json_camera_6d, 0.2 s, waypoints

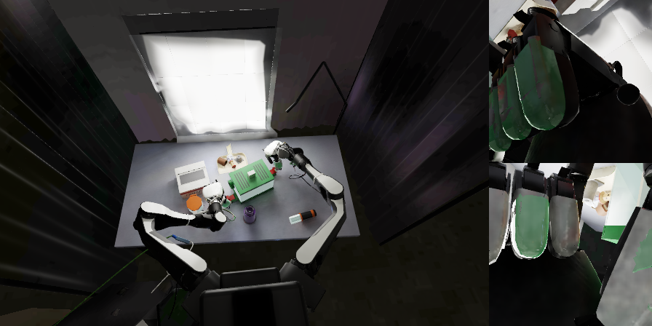R 159 14 1392, -42 78 46, 44 62 -65, 40, tips 47 104 71, 48 39 74, 23 73 8, 36 71 -7, 49 71 -22. L -99 172 1306, 60 6 80, -45 -80 39, 43, tips 26 -107 77, 27 -37 80, 18 -73 13, 35 -70 1, 50 -70 -13. Camera 1280, -2 -51 -86
{"right": {"position": [0.159, 0.014, 1.392], "rotation": [0.793, 0.072, 0.605, 0.437, 0.624, -0.647], "gripper": 0.040, "thumb": [0.047, 0.104, 0.071], "index": [0.048, 0.039, 0.074], "middle": [0.023, 0.073, 0.008], "ring": [0.036, 0.071, -0.007], "little": [0.049, 0.071, -0.022]}, "left": {"position": [-0.099, 0.172, 1.306], "rotation": [-0.662, 0.598, 0.452, -0.454, -0.800, 0.394], "gripper": 0.043, "thumb": [0.026, -0.107, 0.077], "index": [0.027, -0.037, 0.080], "middle": [0.018, -0.073, 0.013], "ring": [0.035, -0.070, 0.001], "little": [0.050, -0.070, -0.013]}}

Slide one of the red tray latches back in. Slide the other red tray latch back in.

{"right": {"position": [0.161, 0.022, 1.402], "rotation": [0.791, 0.077, 0.607, 0.435, 0.626, -0.647], "gripper": 0.047, "thumb": [0.047, 0.103, 0.071], "index": [0.048, 0.041, 0.074], "middle": [0.023, 0.073, 0.008], "ring": [0.036, 0.071, -0.007], "little": [0.049, 0.071, -0.022]}, "left": {"position": [-0.095, 0.176, 1.320], "rotation": [-0.665, 0.597, 0.449, -0.449, -0.800, 0.398], "gripper": 0.047, "thumb": [0.026, -0.107, 0.077], "index": [0.027, -0.039, 0.080], "middle": [0.018, -0.073, 0.013], "ring": [0.035, -0.070, 0.001], "little": [0.050, -0.070, -0.013]}}
